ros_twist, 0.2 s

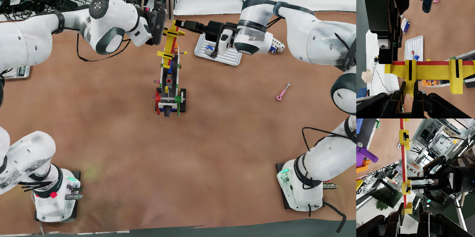R 519 -22 420, 37 93 -7, -54 27 80, 30. L 510 41 392, 42 -51 -75, -75 26 -60, 18. Camera -271 20 1221, 43 -2 -90, -4 -100 0

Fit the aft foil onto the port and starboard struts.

right_twist: {linear: {x: -0.002, y: 0.000, z: -0.001}, angular: {x: 0.00, y: 0.00, z: 0.00}}
right_gripper: {position: 0.031}
left_twist: {linear: {x: 0.000, y: 0.000, z: 0.000}, angular: {x: 0.00, y: 0.00, z: 0.00}}
left_gripper: {position: 0.000}
